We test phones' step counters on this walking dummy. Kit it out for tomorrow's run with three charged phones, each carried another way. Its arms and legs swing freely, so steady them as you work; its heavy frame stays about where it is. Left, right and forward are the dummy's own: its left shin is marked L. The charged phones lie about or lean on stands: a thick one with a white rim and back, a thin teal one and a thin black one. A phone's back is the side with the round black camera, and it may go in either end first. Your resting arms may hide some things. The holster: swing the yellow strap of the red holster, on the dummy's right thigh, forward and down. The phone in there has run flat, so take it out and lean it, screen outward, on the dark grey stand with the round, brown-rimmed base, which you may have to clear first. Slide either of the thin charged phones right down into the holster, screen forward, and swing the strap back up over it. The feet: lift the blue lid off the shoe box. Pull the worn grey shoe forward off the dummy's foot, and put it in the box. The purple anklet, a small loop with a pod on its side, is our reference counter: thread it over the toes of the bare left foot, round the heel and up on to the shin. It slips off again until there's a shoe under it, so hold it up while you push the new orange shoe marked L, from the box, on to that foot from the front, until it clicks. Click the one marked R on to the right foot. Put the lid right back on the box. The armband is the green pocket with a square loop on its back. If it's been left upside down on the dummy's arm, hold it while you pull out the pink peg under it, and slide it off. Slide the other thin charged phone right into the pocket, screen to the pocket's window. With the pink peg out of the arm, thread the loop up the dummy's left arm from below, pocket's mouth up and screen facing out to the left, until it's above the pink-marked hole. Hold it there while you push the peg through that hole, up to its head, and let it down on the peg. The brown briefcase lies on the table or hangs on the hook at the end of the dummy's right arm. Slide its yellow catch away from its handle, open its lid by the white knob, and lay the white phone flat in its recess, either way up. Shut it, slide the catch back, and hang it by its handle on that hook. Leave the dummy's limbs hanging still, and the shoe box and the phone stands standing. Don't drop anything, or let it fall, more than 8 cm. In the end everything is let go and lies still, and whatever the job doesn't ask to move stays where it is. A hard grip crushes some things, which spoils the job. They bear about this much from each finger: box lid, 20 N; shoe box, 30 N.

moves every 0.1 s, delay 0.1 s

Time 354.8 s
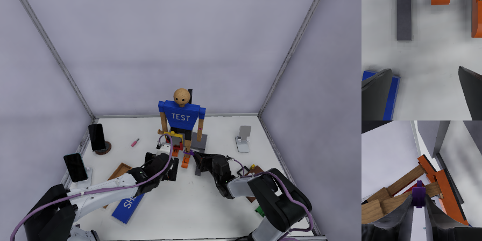C545 R512680371465535587489591459015 L473681348510567573598506481090

R501505506507496498490 L475521458464514506500
R503507509511495498490 L476517458465515505500
R503507510513493497490 L475516457464515505500
R504501511515493498490 L474515457464514504500
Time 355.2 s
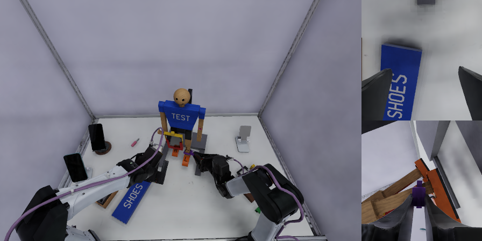C545 R512684373464532587491592462015 L459685342505585553597509477090

R505497511517494498490 L476514458465513504500
R505492509515496499490 L488513463471512501500
R505492509513497498490 L492515464472512501500
R505493509511497498490 L495515467473511500500
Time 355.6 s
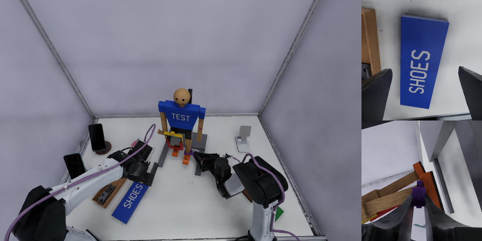C545 R512687375459523588494596472015 L447685336500594534595511472090

R506494510511498498490 L495514470474510499500
R506495510510498499490 L497513472476508498500
R505494508508499499490 L505511475480507496500
R505494505505500499490 L508510476482507496500
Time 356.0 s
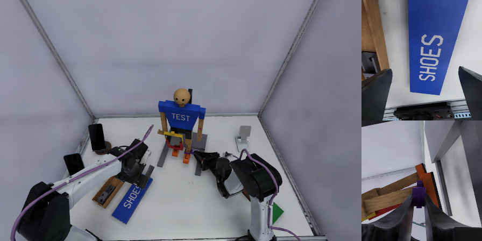C545 R513687377456517588496598479015 L441686332496598520594511467090

R505494504504501499490 L510509478483506495500
R505495504503501500490 L508509480483506495500
R505495504503501500490 L508509481483505495500
R505495504503501500490 L508510481483505495500
